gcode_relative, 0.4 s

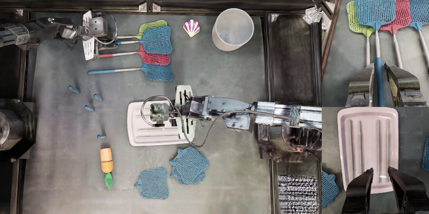R 53 -73 74, -1 34 -94, 100 5 1, 25. L 305 120 17, 5 -73 -68, -100 -6 0, 19. Camera 0 -9 854, 10 -4 -99, 1 -100 4

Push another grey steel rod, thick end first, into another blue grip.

T1 G91 G1 X0.0 Y0.0 Z0.0 A0.0 B0.0 C0.0 S25.5
T2 G91 G1 X-3.1 Y2.2 Z37.5 A5.4 B0.6 C2.7 S26.7
